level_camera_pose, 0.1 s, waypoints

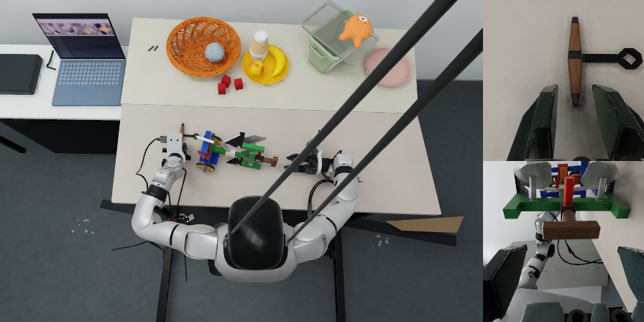R 165 961 307, -100 3 7, 3 100 -9, 77. L -216 1018 396, -4 64 76, 100 7 -1, 27. Camera 1046, 1 95 31, 100 -1 0
R541740327400503507503600491077 L446755349496564576600507499027

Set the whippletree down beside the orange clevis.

R541740327400503507503600491078 L446755350498564577600507496028
